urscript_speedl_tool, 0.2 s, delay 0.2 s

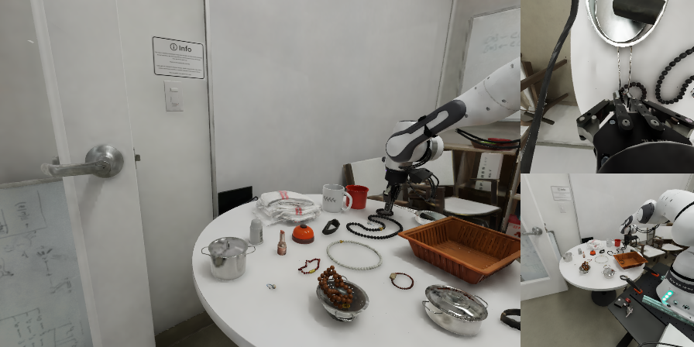R 511 385 975, -6 100 7, -72 1 -69, 12. Camera 403, 0 25 97, 100 -1 0

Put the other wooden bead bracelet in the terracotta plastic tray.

speedl(in_tool([-0.002, 0.007, -0.014, 0.00, 0.00, 0.00]), a=5)
rq_move(255)
